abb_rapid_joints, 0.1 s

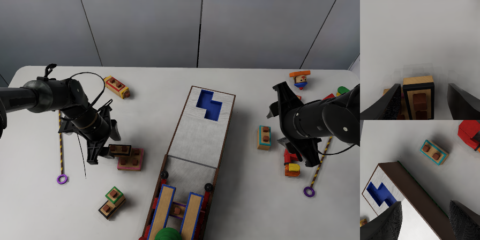R joints 26 72 -50 -11 45 98, 285 -205 197, 48 9 -87, -80 -37 -48, 50. L joints -9 111 -61 -24 44 -78, 325 195 35, 0 -25 -97, 100 -5 2, 49. Camera -35 5 665, 58 1 -81, 1 -100 0
T_ROB_R: MoveAbsJ [25.8,72.0,-50.0,-10.7,44.9,98.3], vmax, fine, tool0;
T_ROB_R: g_MoveTo 49.9;
T_ROB_L: MoveAbsJ [-9.4,111.0,-60.7,-24.2,44.5,-78.2], vmax, fine, tool0;
T_ROB_L: g_MoveTo 49.3;

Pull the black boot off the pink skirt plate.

T_ROB_R: g_MoveTo 49.4;
T_ROB_L: MoveAbsJ [-9.6,111.9,-59.8,-25.0,43.9,-77.8], vmax, fine, tool0;
T_ROB_L: g_MoveTo 49.6;
